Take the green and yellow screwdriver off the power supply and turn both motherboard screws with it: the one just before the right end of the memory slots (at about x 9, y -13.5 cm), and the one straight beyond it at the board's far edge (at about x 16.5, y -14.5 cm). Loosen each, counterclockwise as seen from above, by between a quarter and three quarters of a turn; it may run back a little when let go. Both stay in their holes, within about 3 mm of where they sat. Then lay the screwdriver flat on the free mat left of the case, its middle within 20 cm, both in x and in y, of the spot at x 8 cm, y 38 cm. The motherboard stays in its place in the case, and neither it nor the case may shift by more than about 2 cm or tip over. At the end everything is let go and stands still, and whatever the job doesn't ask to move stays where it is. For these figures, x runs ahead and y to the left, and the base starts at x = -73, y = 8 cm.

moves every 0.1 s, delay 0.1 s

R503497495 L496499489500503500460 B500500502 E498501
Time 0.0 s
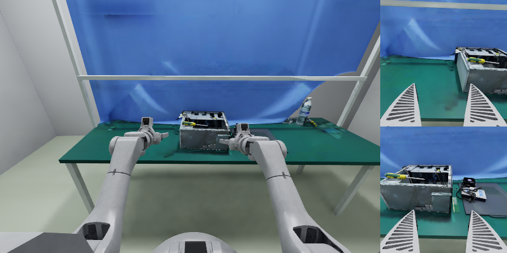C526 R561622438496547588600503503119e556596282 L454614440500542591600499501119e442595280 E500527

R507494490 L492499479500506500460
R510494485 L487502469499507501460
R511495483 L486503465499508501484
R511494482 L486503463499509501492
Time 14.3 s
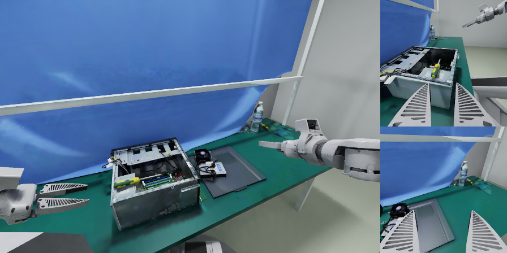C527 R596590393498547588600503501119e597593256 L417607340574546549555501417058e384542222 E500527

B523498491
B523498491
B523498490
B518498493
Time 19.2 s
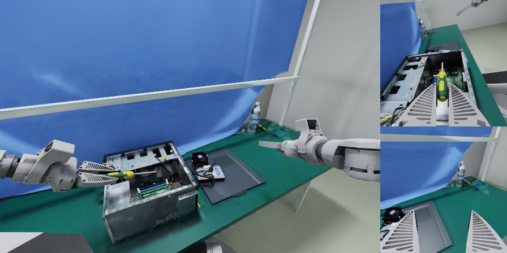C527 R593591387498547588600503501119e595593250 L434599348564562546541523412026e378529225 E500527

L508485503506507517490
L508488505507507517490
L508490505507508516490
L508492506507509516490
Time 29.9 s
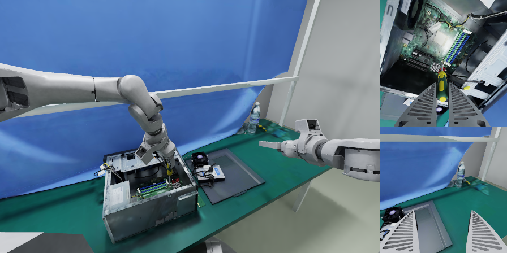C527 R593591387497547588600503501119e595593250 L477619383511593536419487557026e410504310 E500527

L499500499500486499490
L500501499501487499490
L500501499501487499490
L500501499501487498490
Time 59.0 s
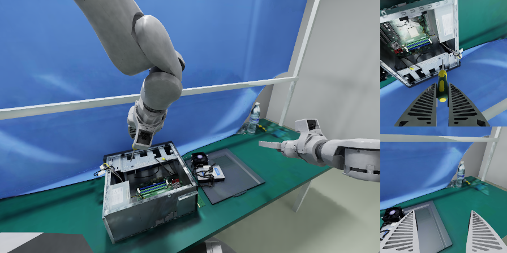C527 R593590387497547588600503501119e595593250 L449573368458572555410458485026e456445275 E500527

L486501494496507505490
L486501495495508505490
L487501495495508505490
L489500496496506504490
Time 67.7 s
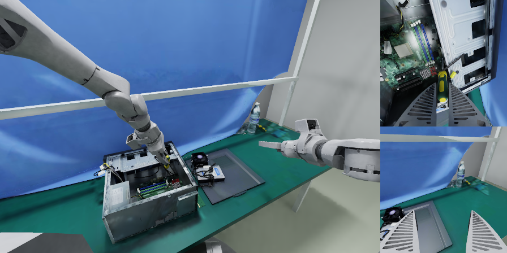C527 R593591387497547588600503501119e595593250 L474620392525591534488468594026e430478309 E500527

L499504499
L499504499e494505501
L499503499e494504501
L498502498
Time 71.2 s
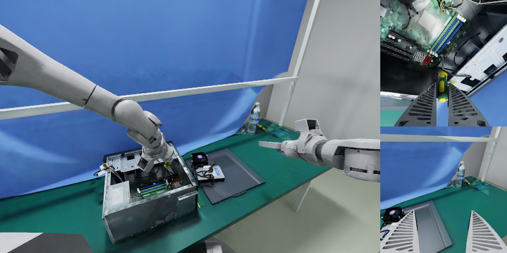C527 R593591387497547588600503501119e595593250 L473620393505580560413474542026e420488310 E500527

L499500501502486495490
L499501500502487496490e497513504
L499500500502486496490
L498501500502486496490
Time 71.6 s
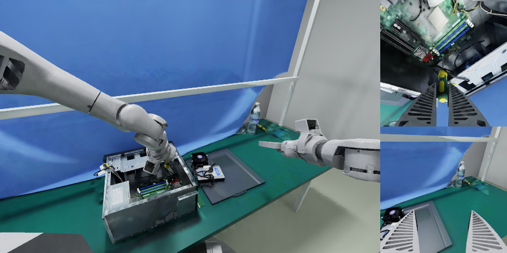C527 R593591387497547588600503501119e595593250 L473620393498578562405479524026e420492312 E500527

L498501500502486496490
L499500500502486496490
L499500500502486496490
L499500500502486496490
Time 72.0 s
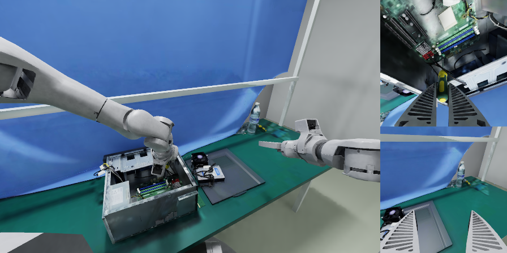C527 R593591387497547588600503501119e595593250 L473620393491577563401484506026e422496314 E500527

L499500500502486496490
L498501500502487496490e515501506
L498501500502487496490e518498506
L498499501502486496490
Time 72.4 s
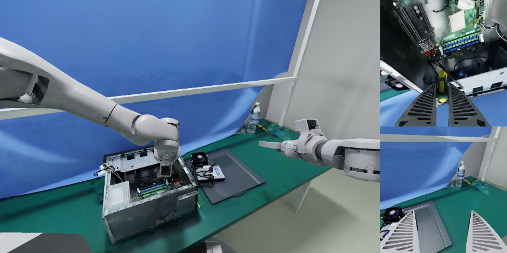C527 R593590387497547588600503501119e595593250 L473620393484576563401490488026e425499317 E500527

L498499500502486496490
L498500500502486496490
L498500500502486496490e523496505
L498500500501486496490e527493505
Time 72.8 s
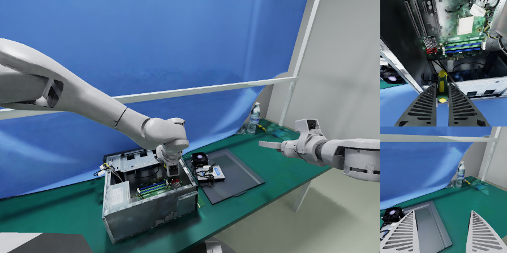C527 R593590387497546588600503501119e595593250 L472620393477576561405497469026e431500319 E500527

L499499501502487497490
L498499501502486496490
L498500500502486496490
L498500500502486496490e524496502
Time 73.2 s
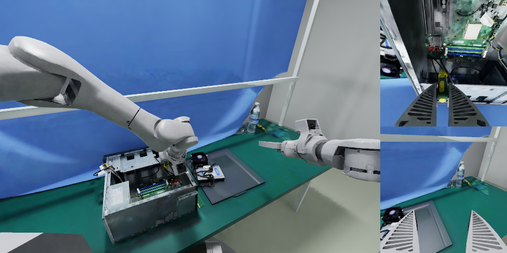C527 R593590387497546589600503501119e595593250 L472620393471576559411502455026e438500320 E500527

L499500500502486496490e528493502
L499497502502487497490
L498498501502486497490
L498498501502485496490
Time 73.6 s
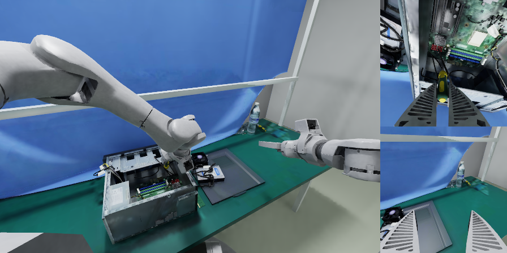C527 R593590387497546589600503501119e595593250 L472620393465576554422508438026e447500321 E500527

L498499500502486496490e520498500
L497499500502486496490e522495499
L498497501503486497490
L498498500502488497490
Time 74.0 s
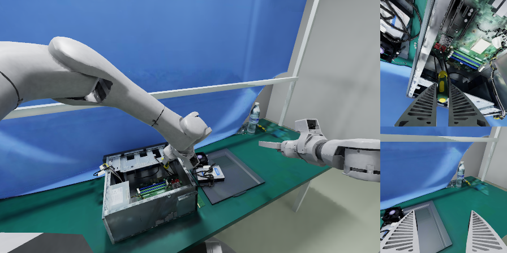C527 R593590387497546589600503501119e595593250 L472620393460577549434513426026e452500321 E500527

L498499500502490497490
L498499500501494499490e510496498
L498499500e509494498
L498498500
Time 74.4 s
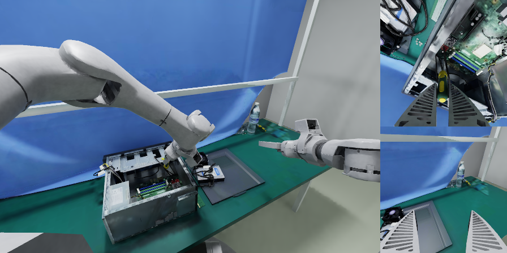C527 R593590387497546589600503501119e595593250 L472620393458578547442517420026e456501321 E500527

L497499500
L497499500
L498499500
L498499500
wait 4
L499499499
L500497499
L501494497
L502492497e506485496
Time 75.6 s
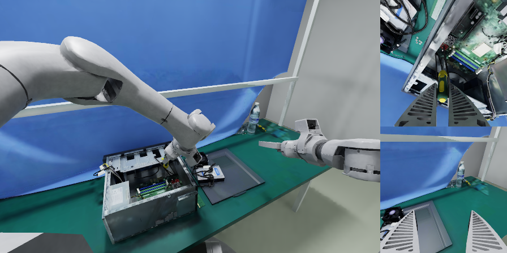C527 R593590387497546589600503501119e595593250 L471619392457577546443516419025e457498320 E500527

L503484495500502499490e504476493
L507473496501505499490
L512459491501508501490
L517450486500509503490
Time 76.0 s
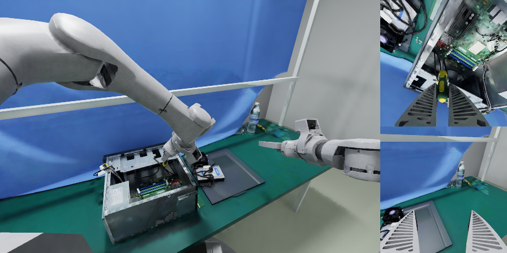C527 R593590387497546588600503501119e595593250 L472610389458577548440516422025e458488316 E500527

L523446486499512505490
L526446487498515507490e516449468
L522447488498518508490e512447463
L518444493499520508490
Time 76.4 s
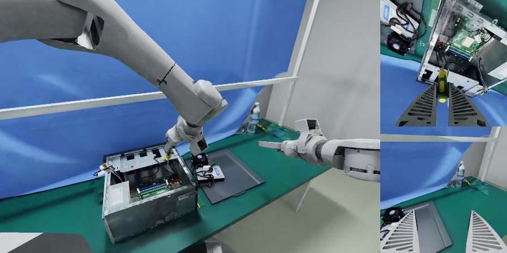C527 R593590387497547588600503501119e595593250 L480590382461576552426507433025e458471307 E500527

L506453492498519508490
L498459491497518508490
L487470490496517510490e490466463
L481477490495517511490e493469462
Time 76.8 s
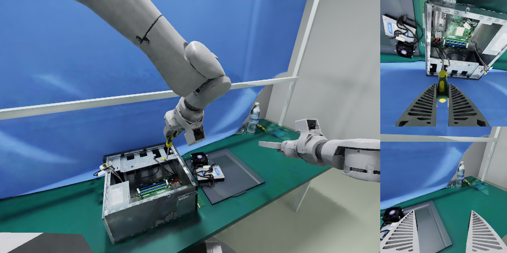C527 R593590387497547588600503501119e595593250 L478575378464574557412494452025e455457294 E500527

L476483488494517512490
L472488487494516512490
L484495492497510506490
L484498492496509506490e497490483
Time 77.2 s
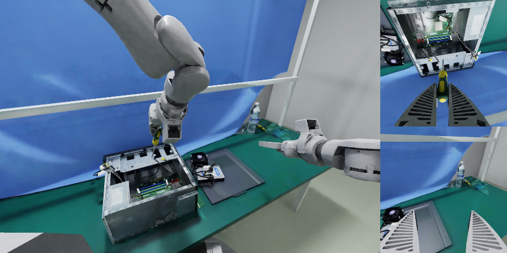C527 R593590387497547588600503501119e595593250 L468571374464573558407478470025e451449283 E500527

L476501490494511509490e497490481
L480499491495510508490
L480501491495509507490
L473503490494511509490
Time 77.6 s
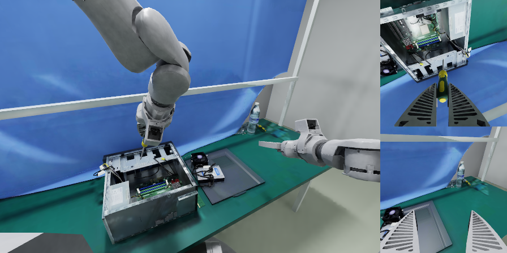C527 R593590387497547588600503501119e595593250 L458571370463573557407467482025e449446278 E500527

L476504490494509508490
L480504490495508507490
L481504492495508506490
L482505491495507506490
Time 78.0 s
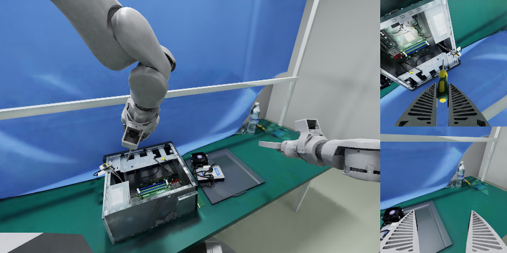C527 R593590387497547588600503501119e595593250 L447573367461573556410456495025e446445276 E500527

L486503494496506505490
L490503495496505504490
L493503495497504503490
L495503497498503502490
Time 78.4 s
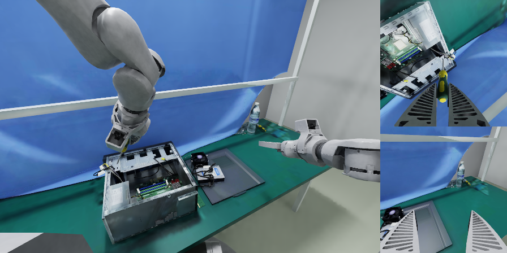C527 R593590387497547588600503501119e595593250 L442574365459573555413451501025e445444274 E500527

L495503497498503502490
L496503497498503502490
L496503497497503502490
L496503497497503502490
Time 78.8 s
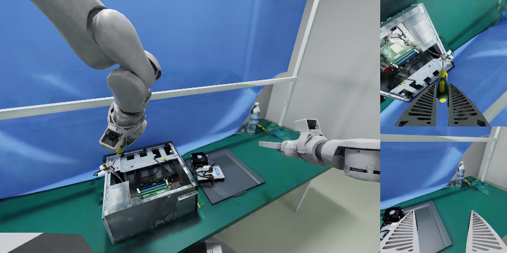C527 R593590387497547588600503501119e595593250 L439575364458573554414448504025e444444274 E500527

L497501498498503501490
Le492501500
L501501499e493501501
L502502499
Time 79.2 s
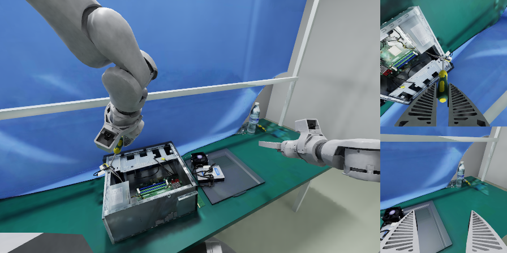C527 R593590387497547588600503501119e595593250 L438574364459574553415448506025e443444273 E500527

L502502499
L502502499
L502502499
L502502499
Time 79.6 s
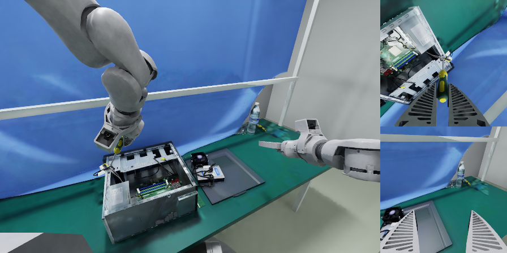C527 R593590387497547588600503501119e595593250 L438575363459574553415448507025e442444274 E500527

L501501499
hold
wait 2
L503500500503499496490
L505499500506497493490
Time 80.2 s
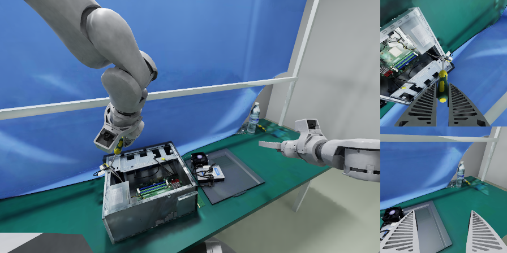C527 R593590387497547588600503501119e595593250 L438575363460574554414449507025e440444273 E500527

L508497501509494488490
L509497501510492485490
L510497500510492484490
L510498500510492484490
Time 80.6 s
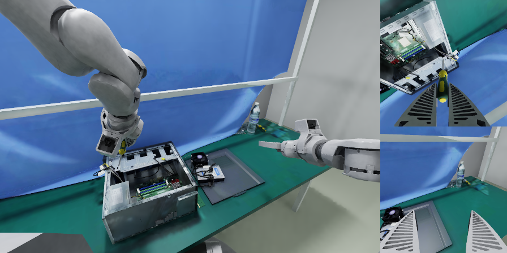C527 R593590387497547588600503501119e595593250 L442575363468574560407465493025e433445271 E500527

L510499500510491484490e469509499
L510499501510491484490e469511502
L509504499508490483490
L509506499507490483490
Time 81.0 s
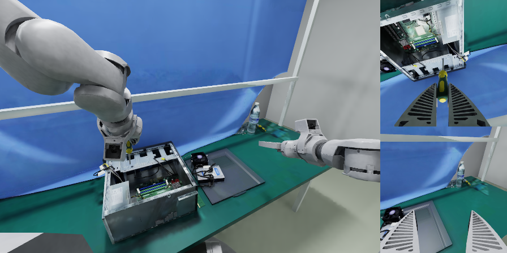C527 R593590387497547588600503501119e595593250 L446575363477571566403488479025e423448271 E500527

L510508500507490484490
L510511499506489484490
L509517499505488484490
L509520499505488484490
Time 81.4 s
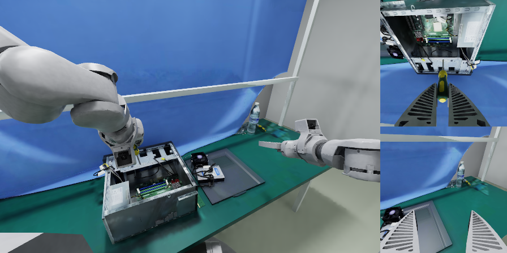C527 R593591387497547588600503501119e595593250 L450578363482569570407512465025e418455279 E500527

L507525499503487485490
L506529499502486485490
L504534501501486485490
L503538501500486486490
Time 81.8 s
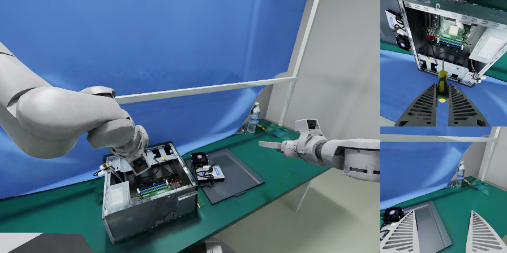C527 R593591387497547588600503501119e595593250 L453587364485569571419533451025e415469294 E500527

L500539504500485486490
L498541505500485486490
L492544506499483486490e458605514
L489550507499481485490e464604506
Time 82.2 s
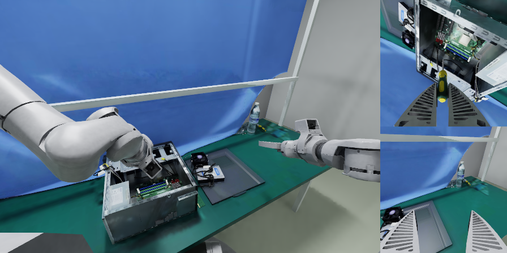C527 R593591387497547588600503501119e595593250 L458596369488569571434548442025e408492303 E500527

L483548501497484489490e474579500
L481550497495488493490e486555498
L491538503497493495490
L496529506498495496490
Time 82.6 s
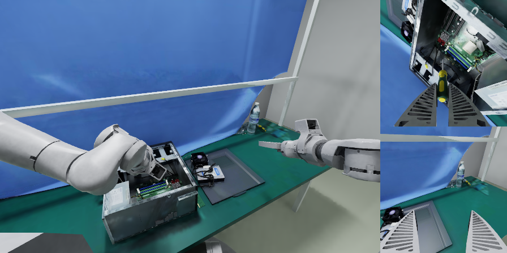C527 R593591387497547588600503501119e595593250 L455609372487572569450555433025e400514304 E500527

L496524504498495497490
L497519503499496498490
L497517502499497498490
L499513502
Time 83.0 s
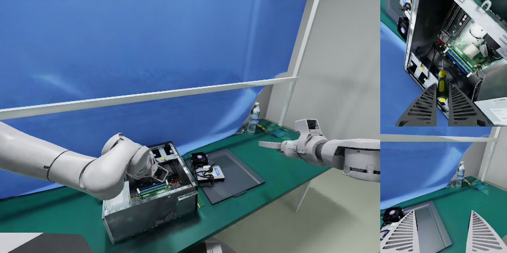C527 R593591387497547588600503501119e595593250 L455615375487572568455557431025e400521304 E500527

L498512501e503502503
L500510502e504500504
L500507503
L500506504499500501490
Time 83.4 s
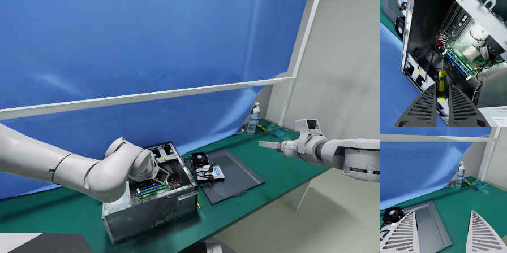C527 R593591387497547588600503501119e595593250 L455619376487573568455557431025e401523305 E500527

L499507502
L499505501
L499504499
L499503499
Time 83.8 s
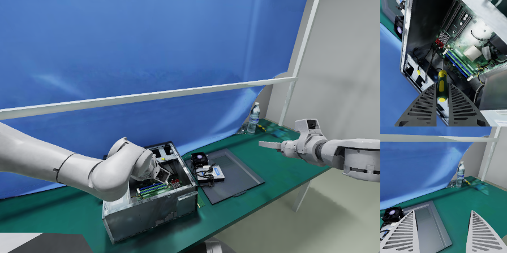C527 R593591387497547588600503501119e595593250 L455620377487573567455556430025e401523305 E500527

L499502499
L498502499
L498502499
L499502500
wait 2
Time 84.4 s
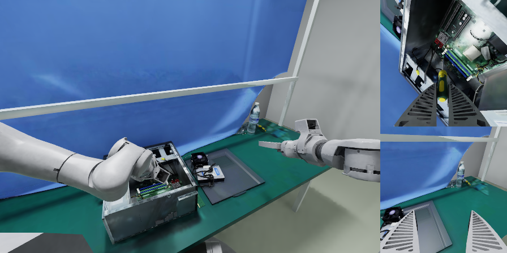C527 R593591387497547588600503501119e595593250 L455620376486573567455555430025e401524305 E500527

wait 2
L500502501
L501504503
L501505504
L501505504
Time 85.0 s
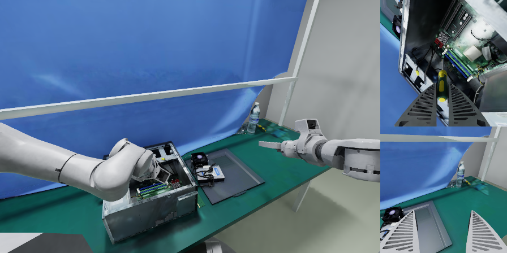C527 R593591387497547588600503501119e595593250 L455621377486573567455556430025e402524305 E500527

L501505503
L501505503
L501505503
L501505503
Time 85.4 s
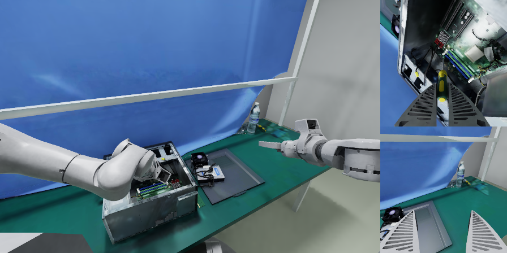C527 R593591387497547588600503501119e595593250 L455623379486573567455556430025e402525306 E500527

L501503501
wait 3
L501501500
L501501501
hold
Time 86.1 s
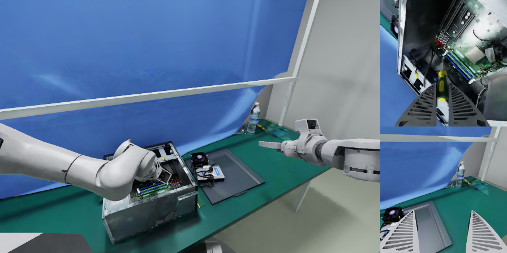C527 R593591387497547588600503501119e595593250 L456624379486573567455555430025e403526306 E500527

L500500501
L501500501
L501501502
L501501502
hold
